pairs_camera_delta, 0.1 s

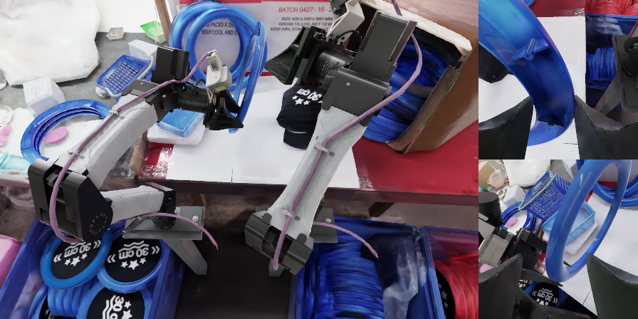R 86 -192 539, -61 -57 54, 73 -15 67, 65. L 0 -107 669, 96 13 24, 0 88 -48, 40. Camera 762, -3 -53 -84

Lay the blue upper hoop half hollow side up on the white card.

R: position x=+47 y=+7 z=+20 rotation rx=-2.0 ry=+8.2 rz=+16.8 grip=+1 | L: position x=+5 y=+19 z=+17 rotation rx=+2.5 ry=-13.9 rz=+3.9 grip=-40
